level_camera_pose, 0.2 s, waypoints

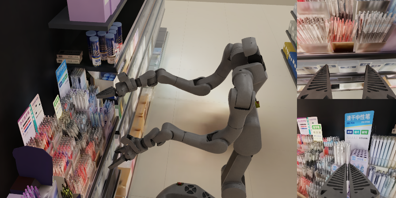R -301 1096 1633, -95 25 -21, -21 -1 98, 4. L -204 1361 1367, -75 65 14, 19 1 98, 119. Base. Camera 1385, 0 56 83, 100 0 0
R425774658405525479479499598004 L449840592425565514519501598119 B500500500

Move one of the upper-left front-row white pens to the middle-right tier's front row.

R425779657406527481479497598000
